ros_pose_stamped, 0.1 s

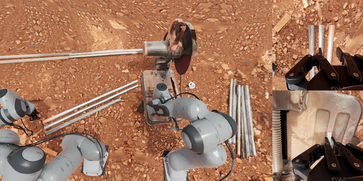R 378 -131 102, -1 0 -100, -30 95 0, 9. L 194 725 217, 0 0 -100, 84 54 0, 41. Camera -106 13 1249, 48 2 -87, 8 -100 2
right_pose: {position: {x: 0.3781, y: -0.1315, z: 0.1021}, orientation: {x: 0.154, y: -0.988, z: 0.001, w: 0.006}}
right_gripper: {position: 0.0090}
left_pose: {position: {x: 0.1939, y: 0.7248, z: 0.2171}, orientation: {x: 0.478, y: 0.878, z: -0.002, w: 0.000}}
left_gripper: {position: 0.0414}

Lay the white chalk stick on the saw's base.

right_pose: {position: {x: 0.3782, y: -0.1314, z: 0.0999}, orientation: {x: 0.153, y: -0.988, z: 0.002, w: 0.006}}
right_gripper: {position: 0.0004}
left_pose: {position: {x: 0.1939, y: 0.7248, z: 0.2172}, orientation: {x: 0.478, y: 0.878, z: -0.002, w: 0.000}}
left_gripper: {position: 0.0412}
